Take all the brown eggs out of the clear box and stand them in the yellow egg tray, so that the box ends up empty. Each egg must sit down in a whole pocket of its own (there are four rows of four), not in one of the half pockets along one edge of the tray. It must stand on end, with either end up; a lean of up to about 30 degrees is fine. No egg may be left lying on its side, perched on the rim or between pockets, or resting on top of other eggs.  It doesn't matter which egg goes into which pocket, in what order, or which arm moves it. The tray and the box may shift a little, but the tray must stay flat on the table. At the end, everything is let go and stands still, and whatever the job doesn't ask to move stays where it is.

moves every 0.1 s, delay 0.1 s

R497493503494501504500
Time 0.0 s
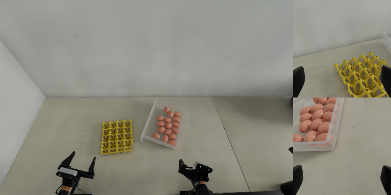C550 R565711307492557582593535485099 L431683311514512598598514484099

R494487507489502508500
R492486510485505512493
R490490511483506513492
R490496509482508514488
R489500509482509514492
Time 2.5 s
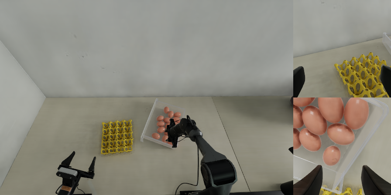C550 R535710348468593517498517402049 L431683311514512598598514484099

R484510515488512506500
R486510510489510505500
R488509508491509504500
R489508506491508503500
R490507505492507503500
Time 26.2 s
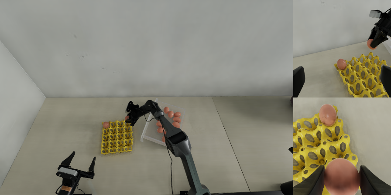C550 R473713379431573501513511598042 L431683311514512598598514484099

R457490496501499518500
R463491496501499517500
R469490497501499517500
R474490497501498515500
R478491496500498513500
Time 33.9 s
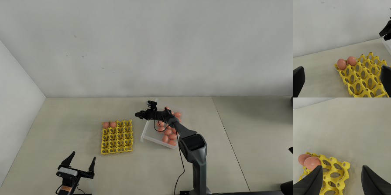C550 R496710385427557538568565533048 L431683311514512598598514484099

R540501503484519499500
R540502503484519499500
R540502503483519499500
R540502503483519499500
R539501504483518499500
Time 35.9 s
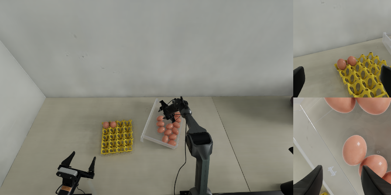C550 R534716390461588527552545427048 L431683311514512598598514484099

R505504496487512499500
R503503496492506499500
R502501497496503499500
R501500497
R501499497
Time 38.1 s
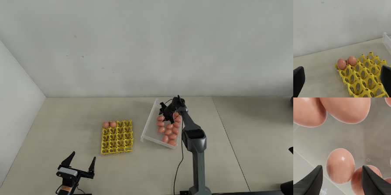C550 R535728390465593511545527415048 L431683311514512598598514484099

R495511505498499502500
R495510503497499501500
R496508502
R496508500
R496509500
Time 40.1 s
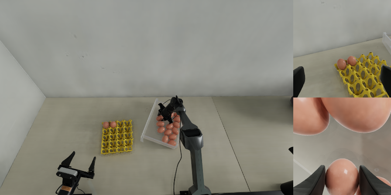C550 R533732391464593507546525415041 L431683311514512598598514484099

R503471495508503500500
R504460498511503500500
R499453499512499497500
R494451499512496494500
R486456497511492489500
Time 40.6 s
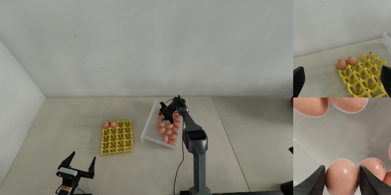C550 R533719388465592516546532417041 L431683311514512598598514484099

R479462494510489486500
R472468492511489484500
R469470492513489483500
R466474493514491484500
R464477495516492486500
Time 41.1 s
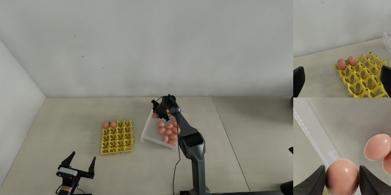C550 R522709385479595523563531429041 L431683311514512598598514484099

R464480497516493489500
R463483498516494490500
R462484498516494490500
R462485498516494490500
R461486498516493490500
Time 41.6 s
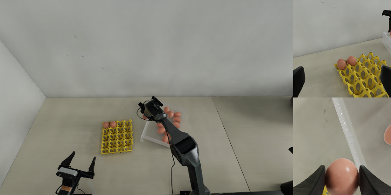C550 R505705380492592539576531443041 L431683311514512598598514484099

R460487499516493490500
R460489501516493490500
R459492501517492489500
R459493500519491487500
R459495499520490485500
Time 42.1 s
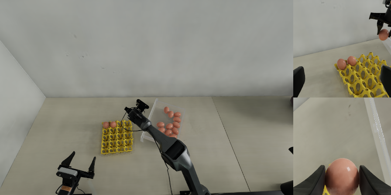C550 R489704378499584554585529456041 L431683311514512598598514484099

R459496499521489485500
R459498499521489485500
R462499500520490485500
R474497502515493490500
R479499502514494491500
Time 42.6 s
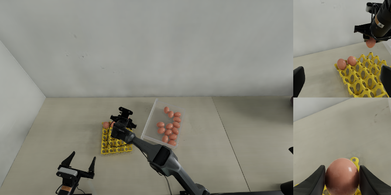C550 R470707375503567574596519478041 L431683311514512598598514484099

R482500502513495492500
R483500503513495492500
R486500502510495493500
R488500501510495493500
R492499502510495493500
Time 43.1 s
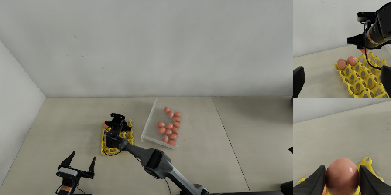C550 R465711375504557582598512487041 L431683311514512598598514484099

R494498503511495493500
R495500503510495493500
R494501502509495494500
R494502502511493491500
R495501502514491489500
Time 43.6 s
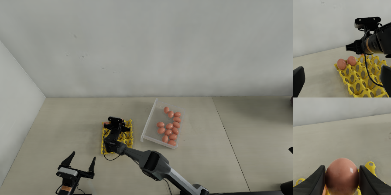C550 R464713375505547588600505492041 L431683311514512598598514484099

R496499502512492491500
R496497502507494495500
R496495501504497498500
R496494501502498499500
R497494501
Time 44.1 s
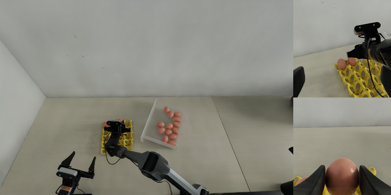C550 R463714375503538592600497498041 L431683311514512598598514484099

R497494501
R497494501
R498495501
R498496500
R499497500
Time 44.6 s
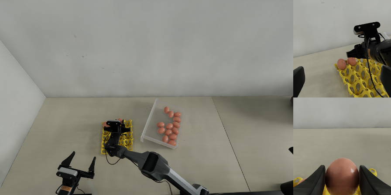C550 R463714376502537593600497499041 L431683311514512598598514484099

R499498500
R499498500
R500498500
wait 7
R500509505
R500517510
R500523512
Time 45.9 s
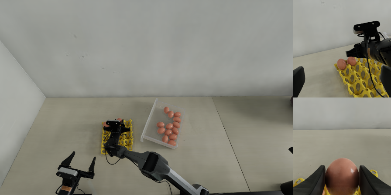C550 R462714376501537593600497500041 L431683311514512598598515484099

R501527511
R503525509
R503520506
R503514504
R502511503
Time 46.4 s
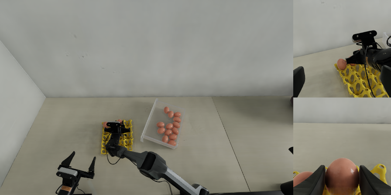C550 R462721378501537593600496501041 L431683311514512598598515484099

R502508503
R503508503
R503506503500501501514
R503505503500501501506
R503505503
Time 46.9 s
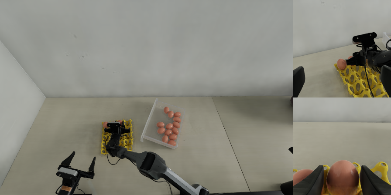C550 R461722378500537593600496501048 L431683311514512598598515484099

R503506502
R503506502
R502504502
R501503501
R499493499
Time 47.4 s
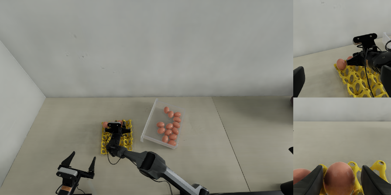C550 R462724379501537593600496500048 L431683311514512598598515484099

R498484497
R498473494
R498464492
R511466493497502504500
R524473494494505506500
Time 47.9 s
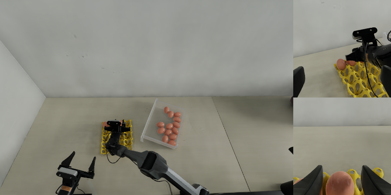C550 R462717379501537593600498500048 L431683311514512598598515484099

R534485495490508510500
R539494497487510514500
R542499499485512517500
R542501499484512518500
R540501499484512518500
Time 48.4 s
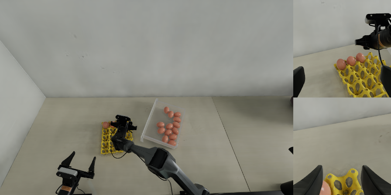C550 R475711378505550586598512488048 L431683311514512598598515484099

R539502498484511517500
R539502498485511517500
R539503497484511517500
R538504497484510517500
R538504497484510517500
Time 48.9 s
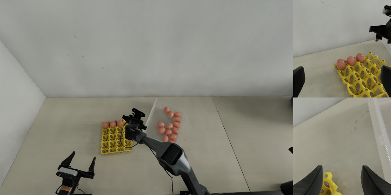C550 R494711378505570571588531463048 L431683311514512598598515484099

R537504497485510517500
R536504497485510517500
R535504497485509518500
R535504497485509518500
R535504497485509518500
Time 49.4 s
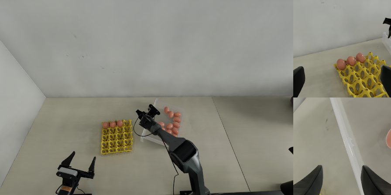C550 R508713379499583556573539444048 L431683311514512598598515484099

R535505497485509518500
R534505498485509518500
R534505497485509518500
R531505496484510517500
R527504496485509517500
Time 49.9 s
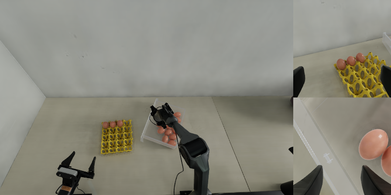C550 R524715380486591539553540425048 L431683311514512598598515484099

R515502497489506512500
R511504497490505512500
R510504497490505512500
R507504496490505512500
R507504497490506512500
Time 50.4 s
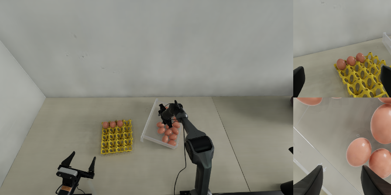C550 R533715380474593527537535414048 L431683311514512598598515484099

R505503497490505511500
R504503497490505511500
R502502497492504509500
R501503497491505512500
R500503498488507515500
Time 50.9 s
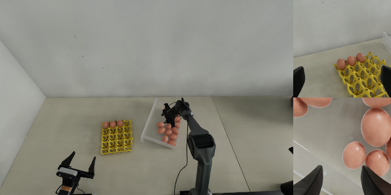C550 R537717380464591519523528407048 L431683311514512598598515484099

R499503498488507515500
R497502497489507513500
R495501496493504509500
R494499497496502506500
R495498498498500503500
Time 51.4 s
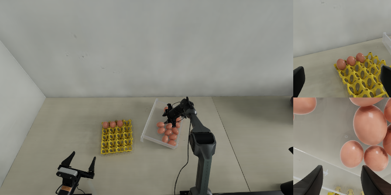C550 R538718380454588512513520403048 L431683311514512598598515484099

R495498498
R496499498
R496500498
R496500498
R497499499
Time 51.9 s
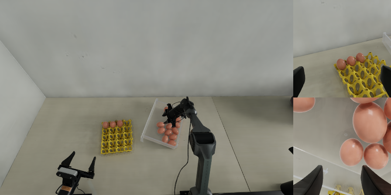C550 R537718380453588511512519403048 L431683311514512598598515484099

R498499499
hold
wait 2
R496510498497500498500
R492520496494500495500
R494518496494500495500
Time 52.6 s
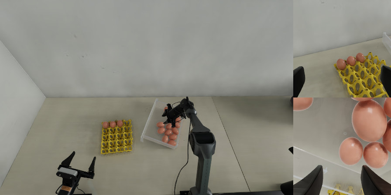C550 R536719380453588509512516402048 L431683311514512598598515484099

R494519496494499495500
R496518497495499495500
R497517498496500495500
R499514497497500496500
R499512499499500497500
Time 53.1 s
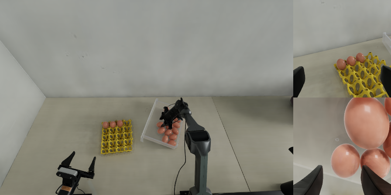C550 R533726378457590503513509401048 L431683311514512598598515484099

R499510500
R500511501
R500512501
R501511501
R501510500
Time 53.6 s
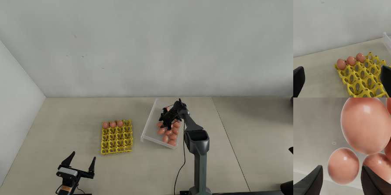C550 R532729378458591501513507401048 L431683311514512598598515484099

R500510500
R500508500
R501507500
R501505500
R501505500
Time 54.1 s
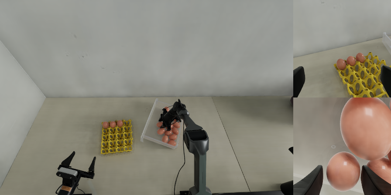C550 R532731378459591501513507401048 L431683311514512598598515484099

R501505500500499499495
R501505500500499499495
R501504500500499499492
R501502500501500499492
R501500501501500500492
R501500500501500500495
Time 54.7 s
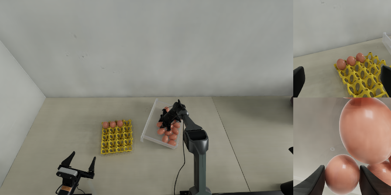C550 R532732377459591501513507401042 L431683311514512598598515484099

R501500500500500500495
R501501500500500500506
R500491500
R500482499
R500470499502501500500
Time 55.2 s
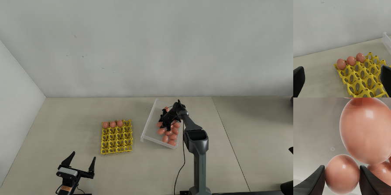C550 R532732377459591501513507401042 L431683311514512598598515484099

R500458500505502500500
R494451499508499498500
R489451496510495497500
R479458492510489494500
R472464490510485492500
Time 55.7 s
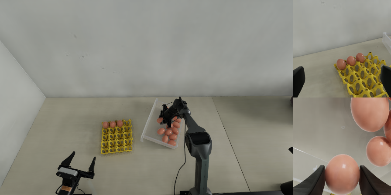C550 R531717378461592510516518403042 L431683311514512598598515484099

R466470490510483490500
R464472491511482490500
R462474493513482490500
R462476493515482490500
R460479494516483490500
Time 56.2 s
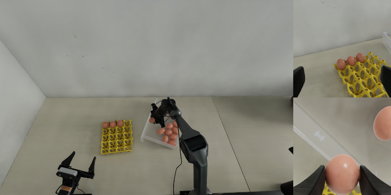C550 R516709374471594515542527413042 L431683311514512598598515484099

R459480496518483491500
R459482497518483491500
R460484496518484491500
R460486496518484491500
R459486496518484492500
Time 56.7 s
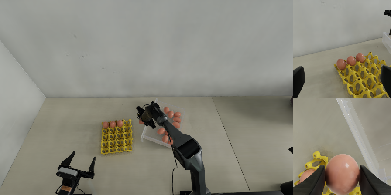C550 R498705370478593531569537438042 L431683311514512598598515484099

R459487497518484492500
R459488497518485492500
R458490497518485492500
R457492498518484492500
R456493498518484492500
